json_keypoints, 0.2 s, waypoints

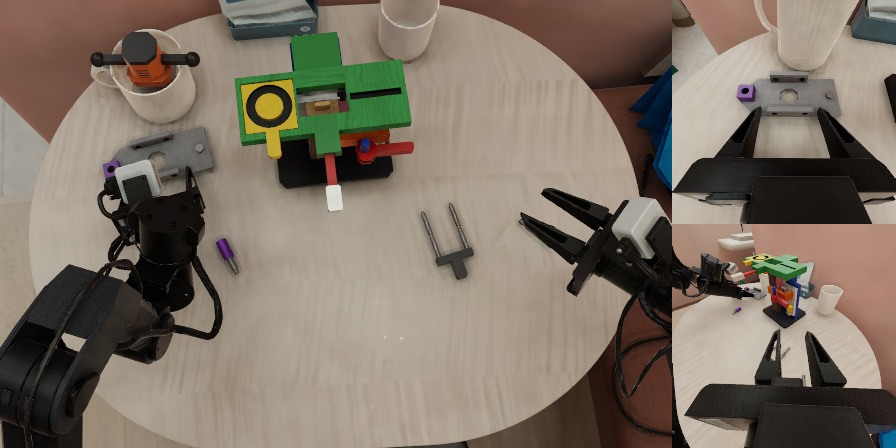R 359 -208 173, 65 73 -21, 75 -67 -1, 29. L 468 235 20, 85 16 -50, 22 -98 5, 73. Camera 159 26 910, 26 -1 -97, -6 -100 0
{"right": {"points": [281.5, -295.7, 198.3, 341.2, -191.8, 173.2, 377.4, -224.1, 172.6]}, "left": {"points": [365.6, 215.3, 79.9, 477.7, 189.3, 22.0, 457.5, 280.4, 17.5]}}

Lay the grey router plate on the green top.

{"right": {"points": [281.5, -295.8, 198.2, 341.0, -191.6, 173.1, 377.7, -224.4, 172.5]}, "left": {"points": [365.6, 214.7, 79.5, 472.9, 208.5, 19.8, 461.3, 260.9, 17.7]}}
